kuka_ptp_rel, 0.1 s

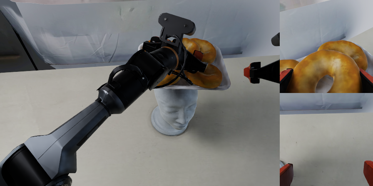R joints -9 79 -69 17 44 -25, 376 -358 284, 70 1 -71, 1 -100 0, 99. L joints -44 113 -113 14 28 -18, 415 -116 343, 74 -51 -43, -57 -82 0, 79. Camera -17 33 727, 61 -5 -79, -8 -100 0

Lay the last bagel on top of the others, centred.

R: GRIP(99.8)
L: PTP_REL {A1 0.03, A2 0.04, A3 -0.20, A4 -0.66, A5 0.25, A6 0.50}
L: GRIP(74.9)
